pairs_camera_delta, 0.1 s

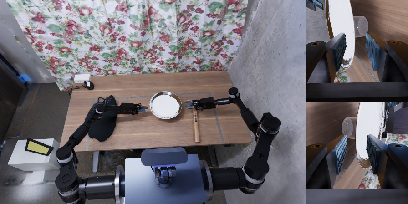R 273 32 1459, -86 13 49, -48 -53 -69, 28. L -65 56 1453, 84 4 55, -46 59 66, 29. Camera 1384, -1 -54 -84

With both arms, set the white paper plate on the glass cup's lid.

R: position x=+15 y=-3 z=-7 rotation rx=+0.4 ry=+0.4 rz=+0.1 grip=+1 | L: position x=-16 y=-1 z=-9 rotation rx=+0.0 ry=-0.3 rz=-0.3 grip=+1
